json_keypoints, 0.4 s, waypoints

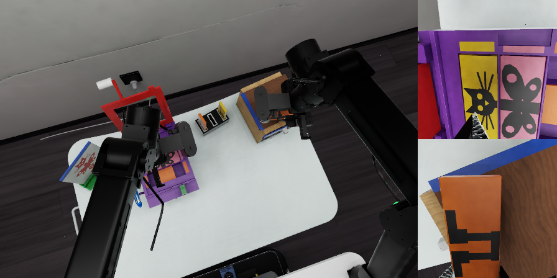R 445 -275 162, 8 4 -100, 96 -26 6, 33. L 471 74 153, 26 -7 -96, -96 5 -26, 0. Camera 303 -3 807, 21 -9 -97, -34 -94 1
{"right": {"points": [435.3, -280.3, 281.2, 419.0, -268.6, 160.0, 470.1, -282.4, 163.4]}, "left": {"points": [440.0, 82.5, 268.1, 461.5, 74.7, 149.9, 480.8, 73.7, 155.1]}}

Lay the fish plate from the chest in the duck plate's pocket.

{"right": {"points": [323.9, -239.0, 271.0, 358.3, -180.9, 169.6, 395.1, -198.5, 180.8]}, "left": {"points": [413.6, 96.0, 275.4, 421.9, 70.4, 157.2, 455.9, 68.6, 165.1]}}
